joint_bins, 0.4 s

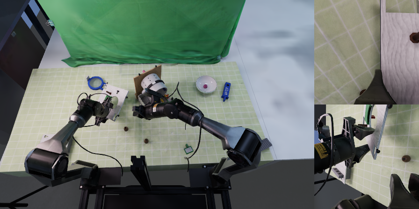R joints 51 89 -69 20 27 36, 224 79 208, 22 69 -69, 11 -72 -68, 17. L joints -14 75 -45 3 43 -81, 278 241 105, 35 -8 -93, 85 -38 35, 50. Camera -136 -10 934, 49 0 -87, 1 -100 0

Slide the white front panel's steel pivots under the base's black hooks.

128 128 128 129 128 127 45 110 113 140 108 116 133 97
